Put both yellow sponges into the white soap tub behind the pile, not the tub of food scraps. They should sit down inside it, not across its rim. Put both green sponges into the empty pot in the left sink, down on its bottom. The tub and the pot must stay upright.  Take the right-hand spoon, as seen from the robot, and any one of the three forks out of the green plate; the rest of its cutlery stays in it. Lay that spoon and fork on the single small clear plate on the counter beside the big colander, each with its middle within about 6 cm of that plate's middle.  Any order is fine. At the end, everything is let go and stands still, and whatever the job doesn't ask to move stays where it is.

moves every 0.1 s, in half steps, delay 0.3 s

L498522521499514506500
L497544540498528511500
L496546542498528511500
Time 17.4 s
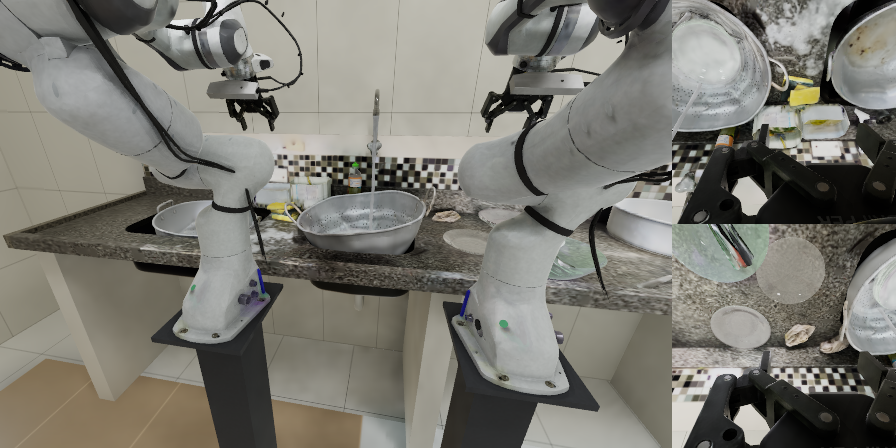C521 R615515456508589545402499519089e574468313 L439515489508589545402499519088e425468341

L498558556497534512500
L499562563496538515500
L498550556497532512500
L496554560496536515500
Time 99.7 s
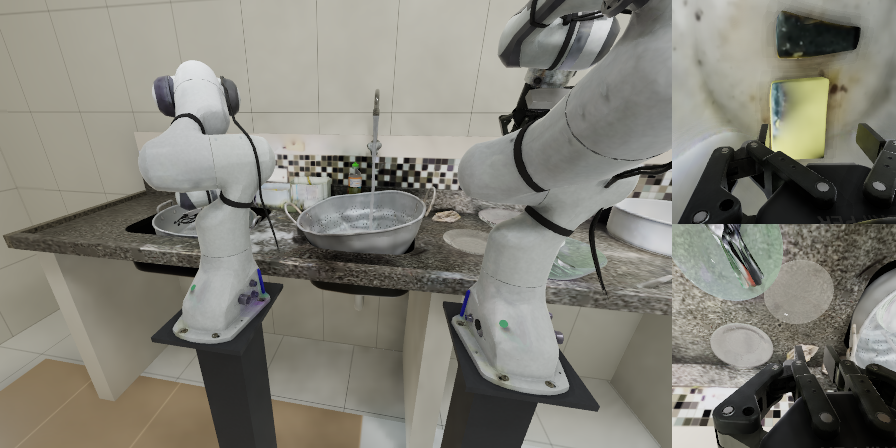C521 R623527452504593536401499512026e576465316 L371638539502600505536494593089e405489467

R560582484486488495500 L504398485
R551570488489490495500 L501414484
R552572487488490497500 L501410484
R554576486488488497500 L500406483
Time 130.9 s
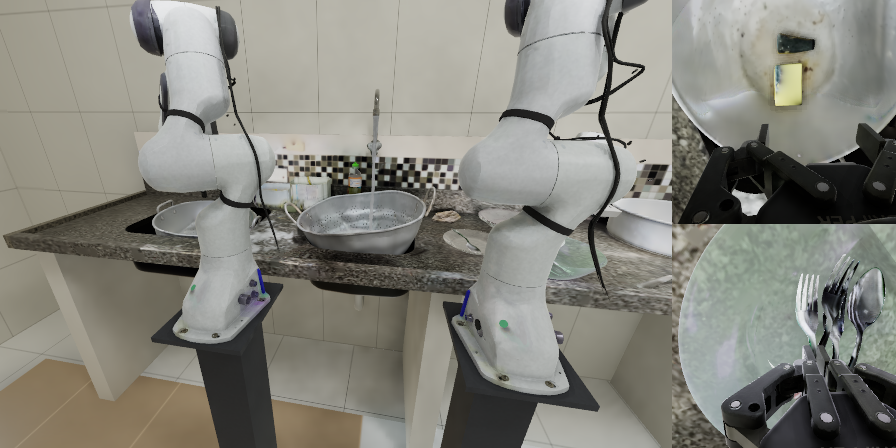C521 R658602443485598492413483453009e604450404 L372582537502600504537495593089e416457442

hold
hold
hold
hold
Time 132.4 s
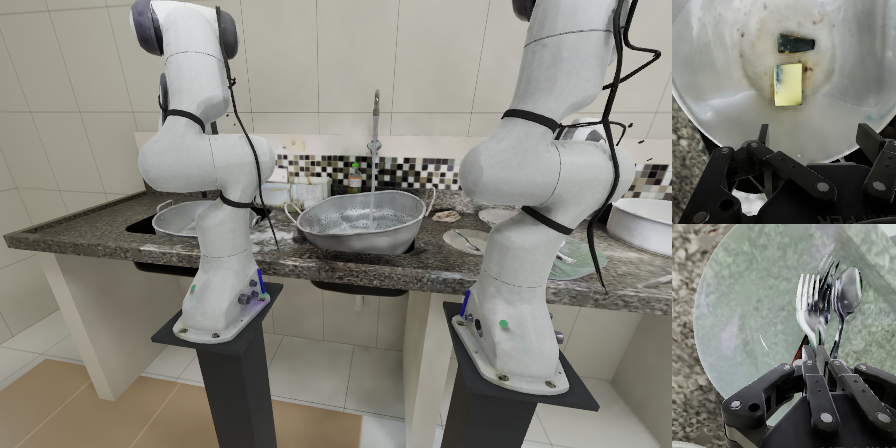C521 R656591444487599489413484453009e601446393 L372582537502600504537495593089e416457442

R499494496
R504500495
R506498498
R507496500
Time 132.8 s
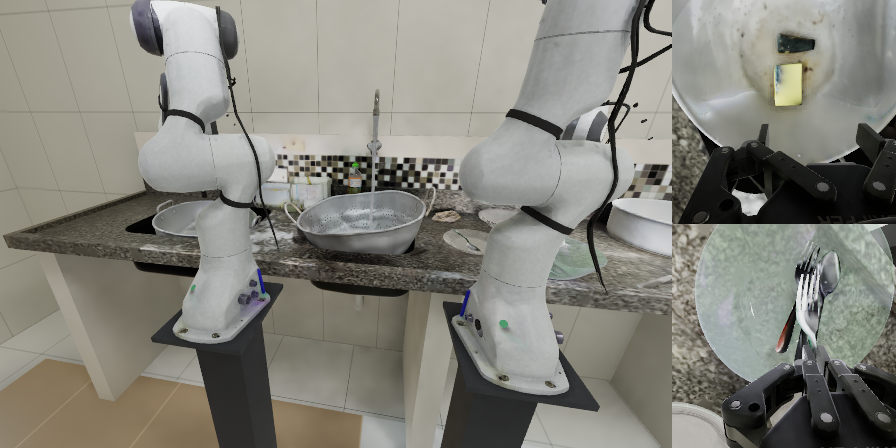C521 R653582447485599493413484453009e600443383 L372582537502600504537495593089e416457442

R507496500
R508496501
R510496503
R510498503
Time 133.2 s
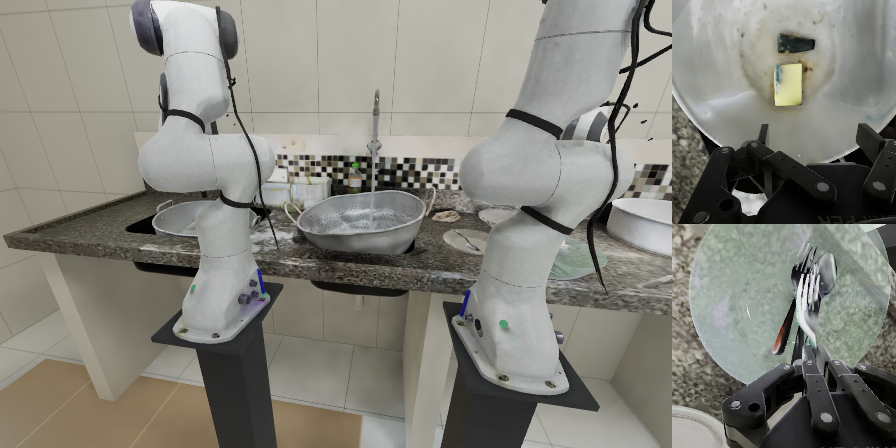C521 R652582446485598492413483453009e600443383 L372582537502600504537495593089e416457442

R508500501
R504504499
R503506498
R503506498
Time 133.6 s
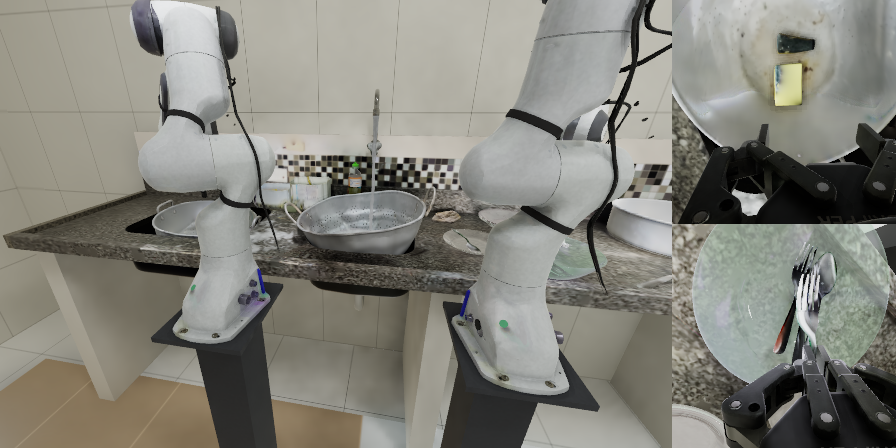C521 R653581447484598492413482453009e600443383 L372582537502600504537495593089e416457442

R503504498
hold
hold
hold
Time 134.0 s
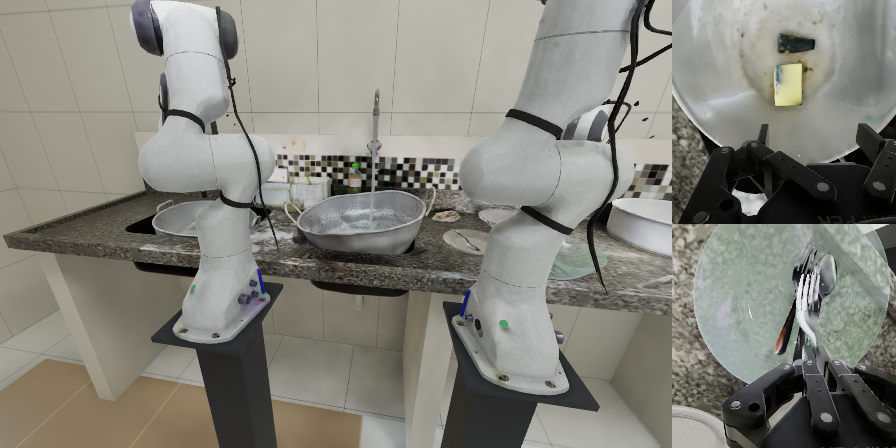C521 R653581446484598491413482454009e600444383 L372582537502600504537495593089e416457442

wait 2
R476498522499508496491
R456496542496518491491
R439496559492524486492
R426494571493528483491
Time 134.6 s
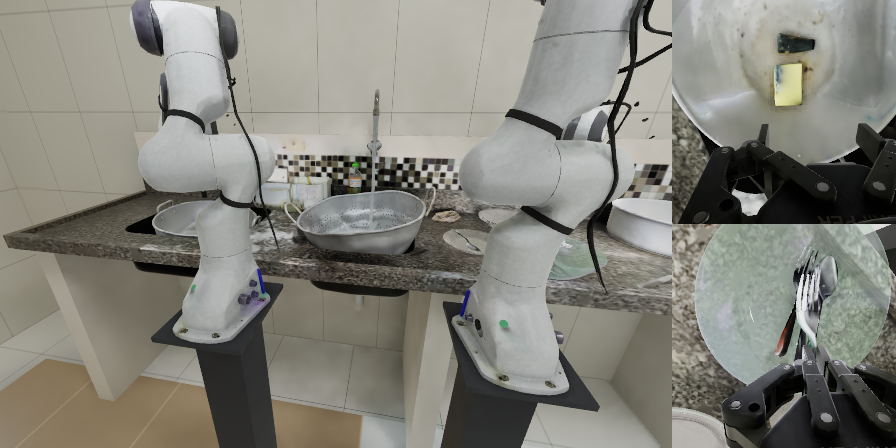C521 R653582446485598491413482454009e600444384 L372582537502600504537495593089e416457442

R422494573494530485492
R426494571494530485491
R430494568494530485491
R433496568493530483491
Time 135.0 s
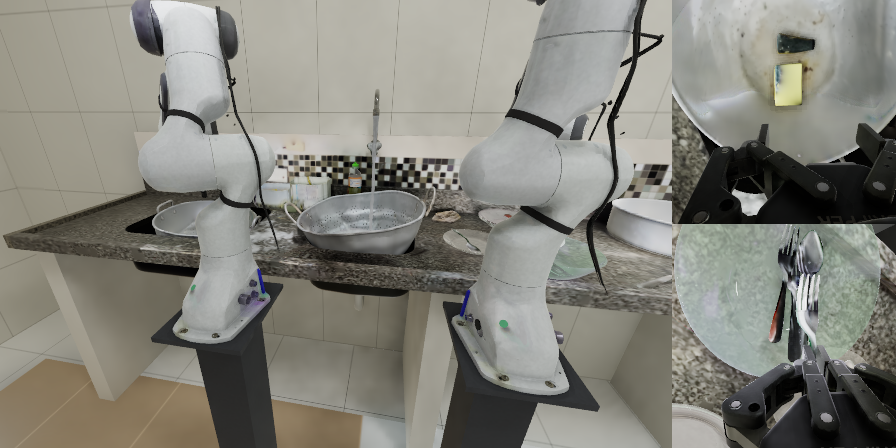C521 R645581454489599487407486466009e598444385 L372582537502600504537495593089e416457442

R435498567491530484492
R434512565489532485491
R434524565488532484491
R450526551489526488492
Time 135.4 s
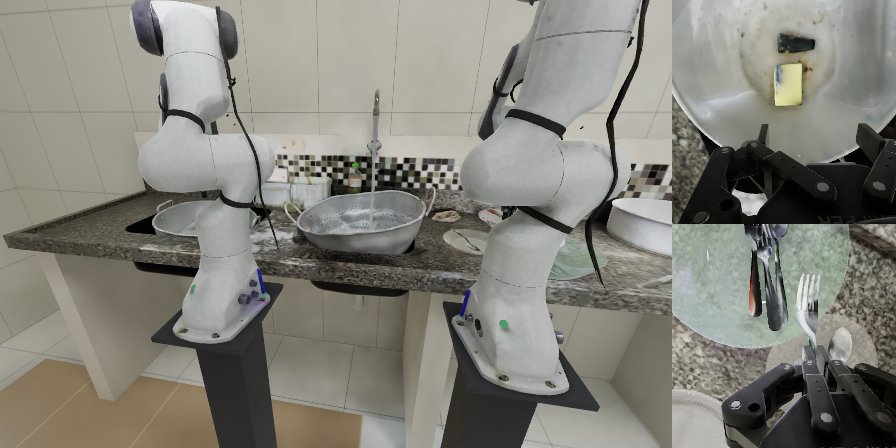C521 R634580464495599485402493481009e595444388 L372582537502600504537495593089e416457442

R467552533491516491492
R485568521495508496491
R494576512
R494576512
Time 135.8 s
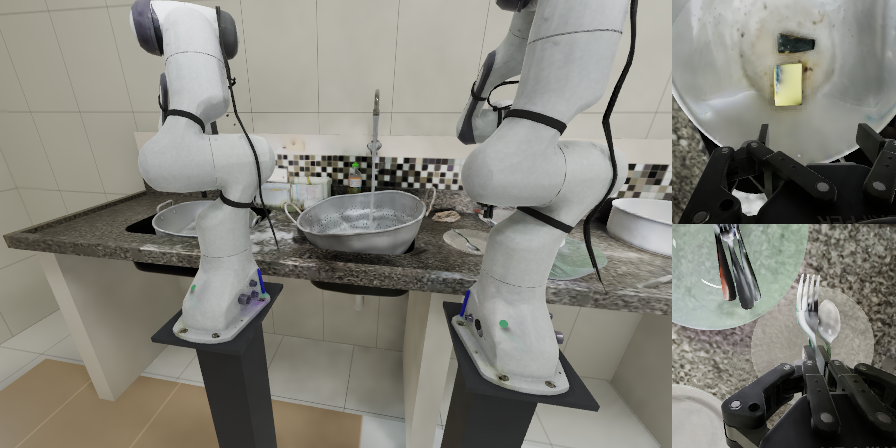C521 R625582473500598481400499496009e593445396 L372582537502600504537495593089e416457442

R491566511
R489554513
R491542514505502504492
R492532513505502504492
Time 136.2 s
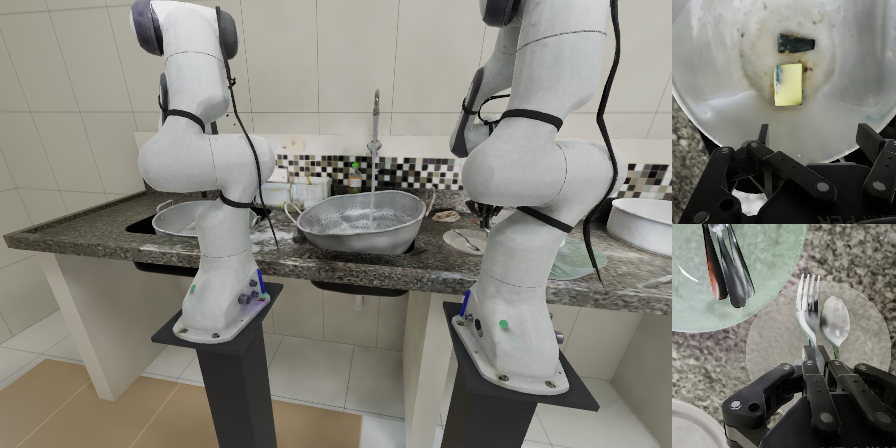C521 R625592473502597478400502498009e592449405 L372582537502600504537495593089e416457442

R492522513505502504492
R494518512506502505492
R494518512506502505492
R493520510506500505492
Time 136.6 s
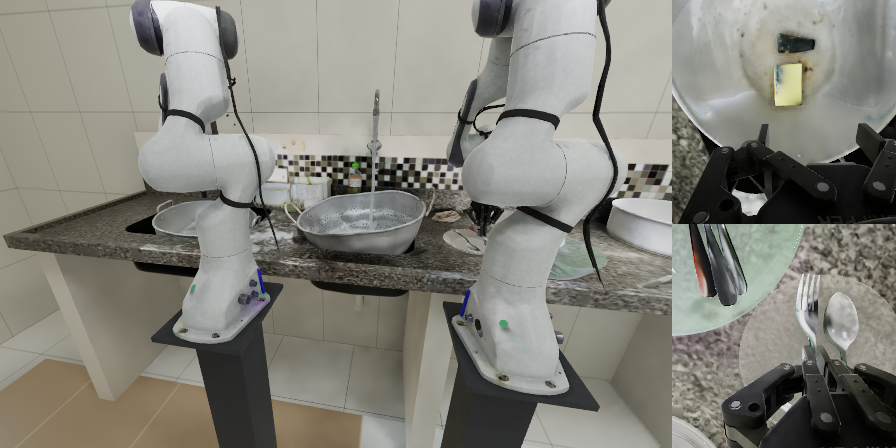C521 R624599473503597477400502498009e591451410 L372582537502600504537495593089e416457442

R494522509506500505492
R494522509505500504492
R494516509504500505492
R494512509504500505492
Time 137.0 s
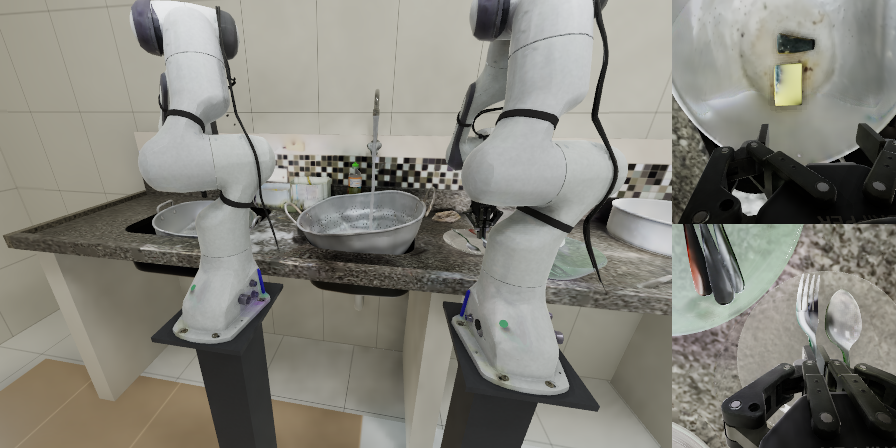C521 R624601473503597478400502499009e591452412 L372582537502600504537495593089e416457442

R493506510506500505492
R494504509506500505492
R494502509506500505492
R493502507506500505492
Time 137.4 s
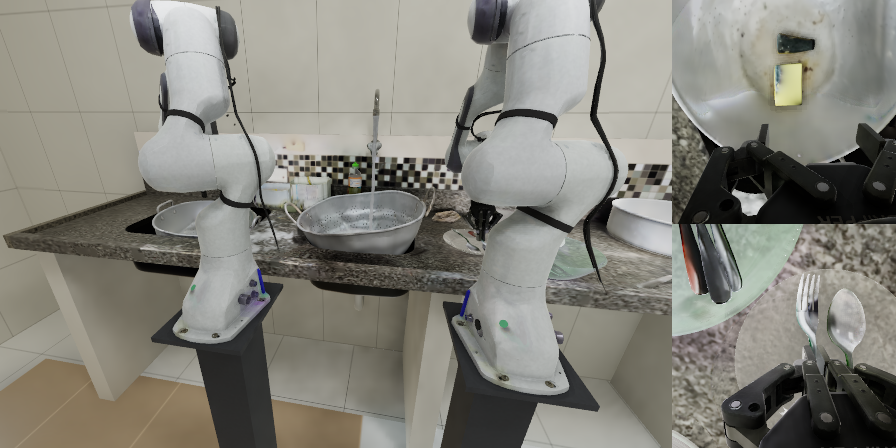C521 R624603473503597477400503499009e591453413 L372582537502600504537495593089e416457442

R495502506
R497502502
R497502500
R498502497
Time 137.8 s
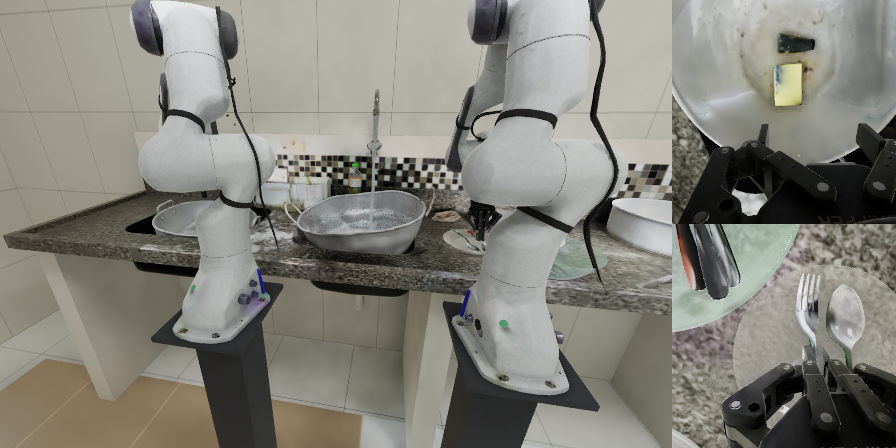C521 R624603475501598479400501499009e591453414 L372582537502600504537495593089e416457442

R498502497
R496502495
R499502496
R499500496
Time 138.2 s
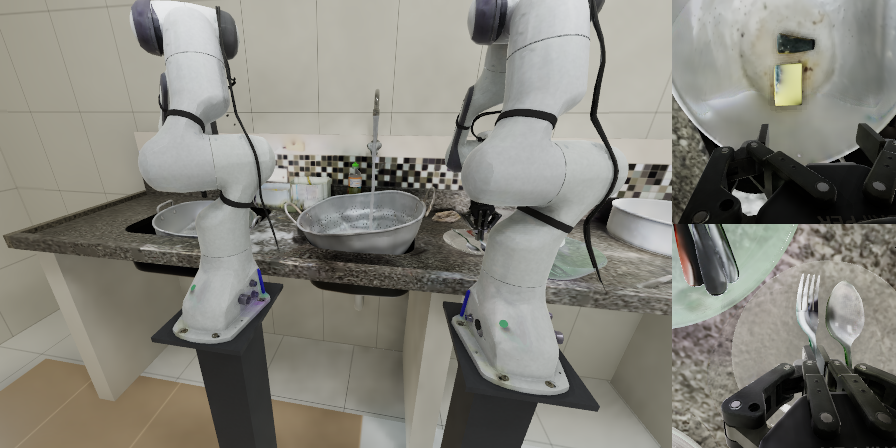C521 R624603475501598480400500498009e591453414 L372582537502600504537495593089e416457442

hold
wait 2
R499498498500500500520
R499498498500500500520
R499498498500500500520
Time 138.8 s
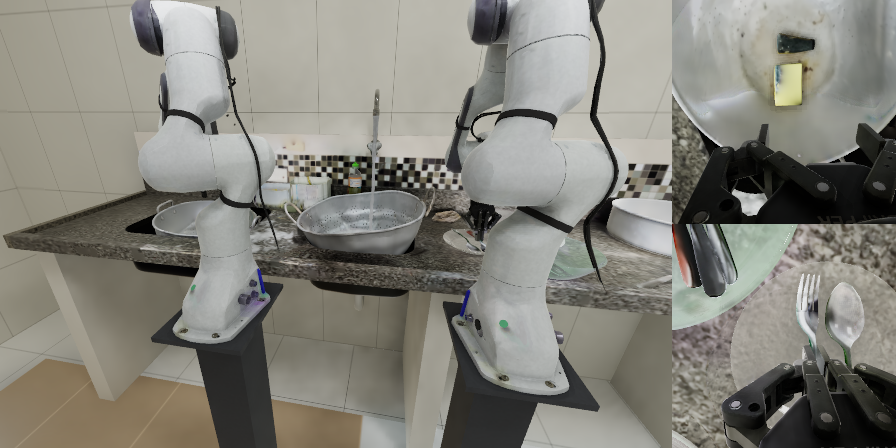C521 R623604475501598480400500498009e591453414 L372582537502600504537495593089e416457442

R499498498500500500509
hold
hold
hold
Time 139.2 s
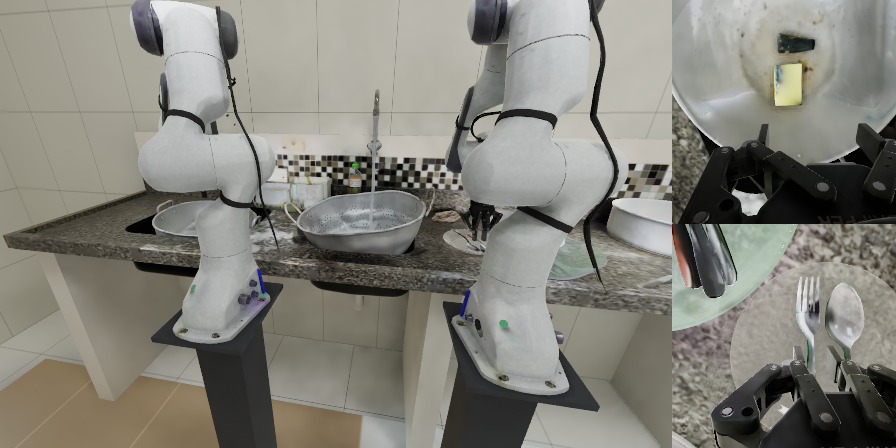C521 R623604475501598480400500498029e591453414 L372582537502600504537495593089e416457442

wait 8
R500454500
R500410500
R501374494507500500500
R503352490516500498500
R503350480529502499532
R501358470537504500532
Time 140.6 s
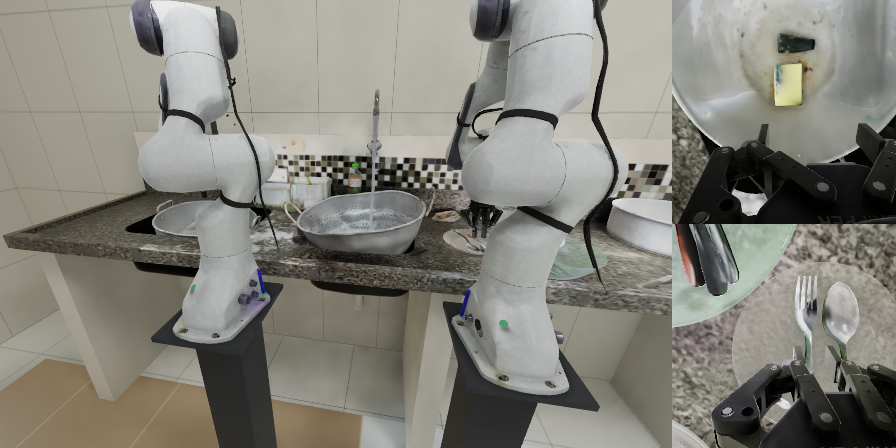C521 R623599476500598481400500498028e592451409 L372582537502600504537495593089e416457442

R497404465527504500532
R496446471516504498519
R499480481506502495506
R505502494501502494500
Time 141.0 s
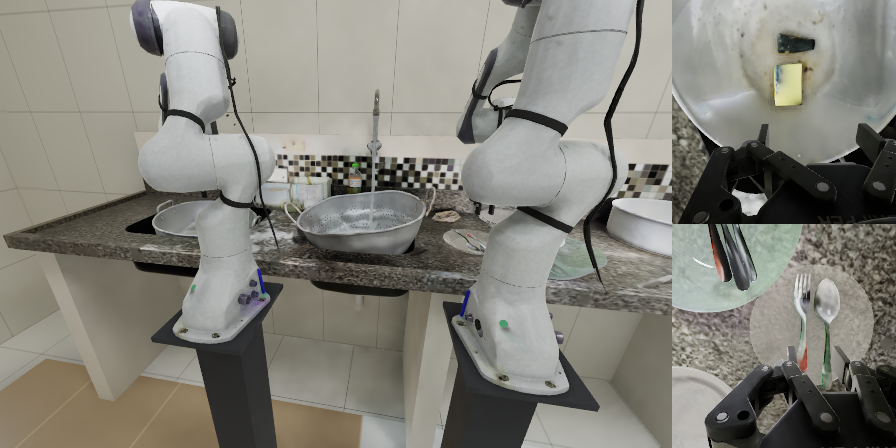C521 R624578476499600495400499497048e593444390 L372582537502600504537495593089e416457442

R512508499498504494500
R514508502497504492500
R512506503498504494500
R511506505
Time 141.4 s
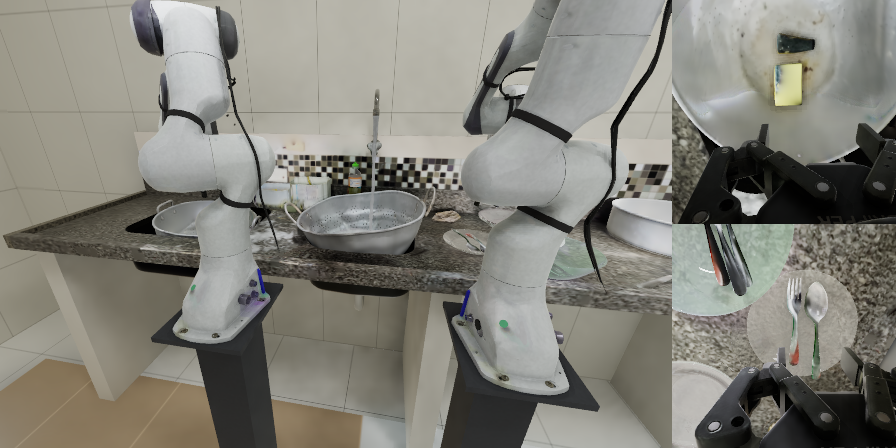C521 R622573473497600502400498497060e594442377 L372582537502600504537495593089e416457442

R505506504
R505504504
R505502504
R504500505
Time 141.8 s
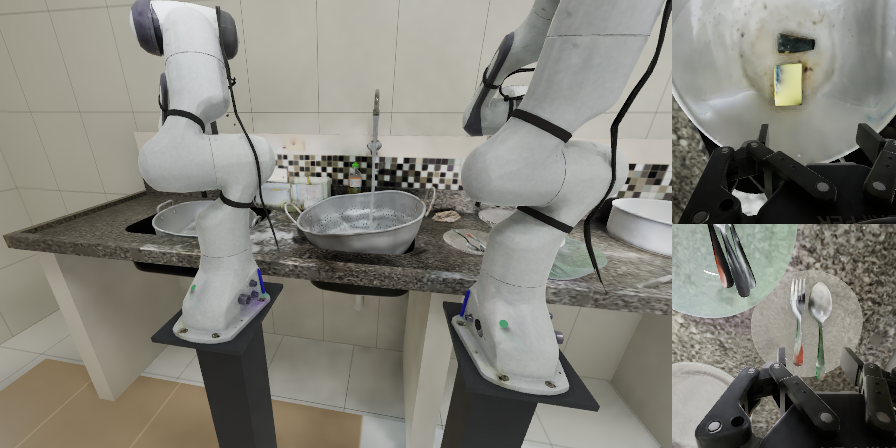C521 R623573473500600501400500499060e594442378 L372582537502600504537495593089e416457442

R502498503
R502496503
R502496503
R502496503
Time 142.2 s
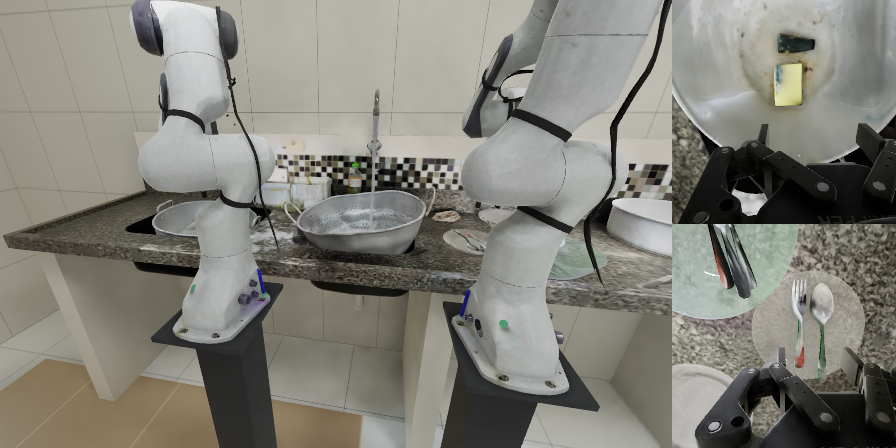C521 R624574473500600501400500499060e594442379 L372582537502600504537495593089e416457442

hold
hold
hold
hold
hold
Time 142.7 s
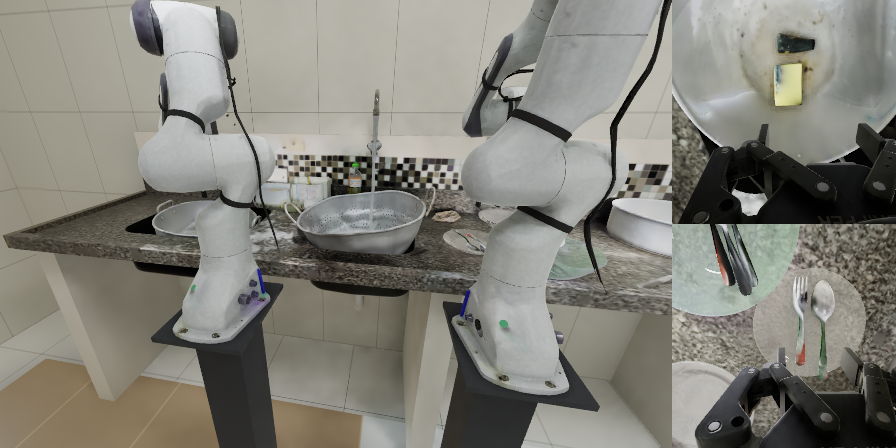C521 R624573474501600502400501499060e594442379 L372582537502600504537495593089e416457442

hold
hold
hold
hold
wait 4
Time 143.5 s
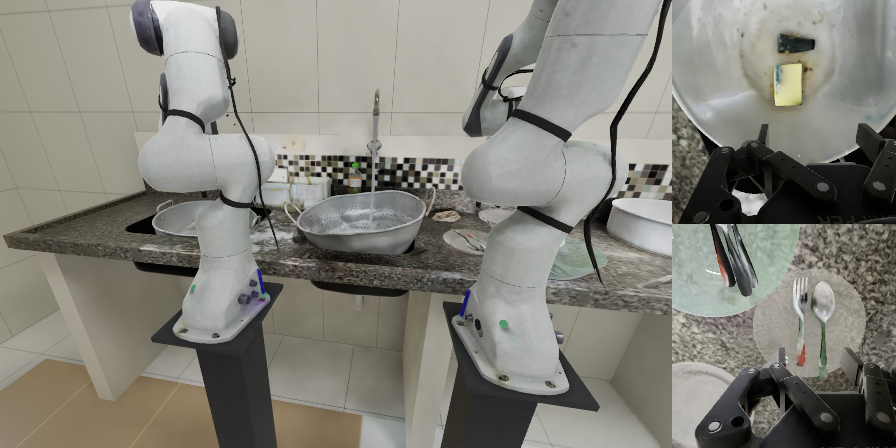C521 R624573474500600501400500499060e594442379 L372582537502600504537495593089e416457442

hold
hold
hold
hold
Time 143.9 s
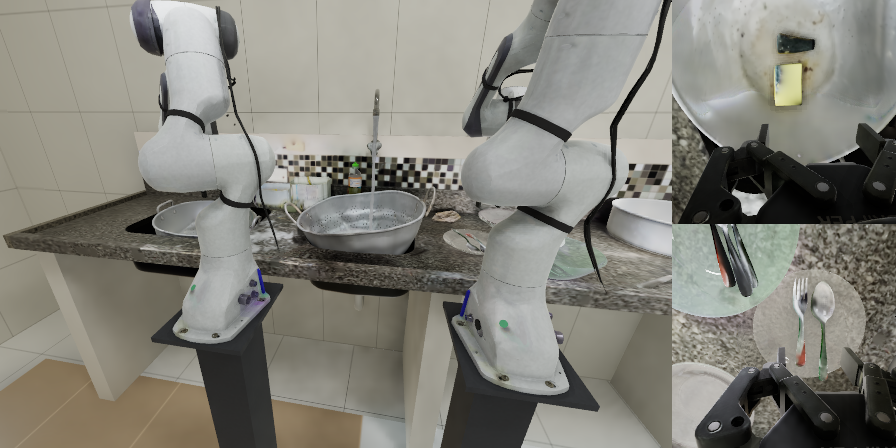C521 R624573474500600501400500499060e594442379 L372582537502600504537495593089e416457442

done
